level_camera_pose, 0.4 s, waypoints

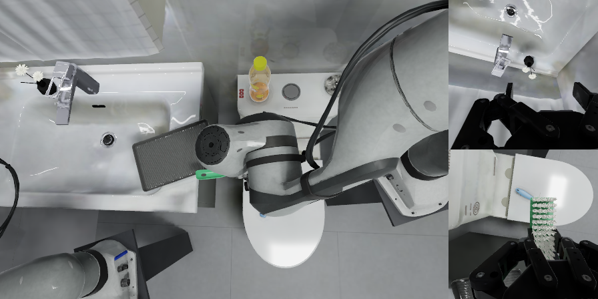R -2 779 116, 20 98 3, 12 0 -99, 31. L -625 469 152, -17 86 47, -95 -1 -32, 87. Camera 1290, -11 97 21, 99 11 0
R500695279520598503512500401031 L344617288483586547405499468087

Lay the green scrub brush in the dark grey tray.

R469683296523597506527500404000
